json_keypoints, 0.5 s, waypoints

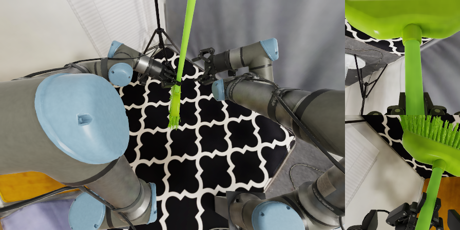R 570 -39 604, 14 81 -57, -92 -10 -37, 88. L 541 24 560, 0 -81 -59, 100 1 0, 23. Camera 78 15 1176, 42 4 -91, 6 -100 -2
{"right": {"points": [552.8, -135.9, 672.3, 619.8, -33.7, 623.7, 520.4, -44.3, 583.7]}, "left": {"points": [540.5, 120.4, 630.4, 562.3, 23.6, 559.5, 519.3, 23.4, 559.7]}}

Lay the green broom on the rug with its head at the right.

{"right": {"points": [539.2, -120.2, 578.9, 592.1, -9.8, 530.9, 484.5, -10.7, 530.8]}, "left": {"points": [540.5, 120.4, 630.2, 551.0, 23.6, 559.4, 530.8, 23.4, 559.5]}}
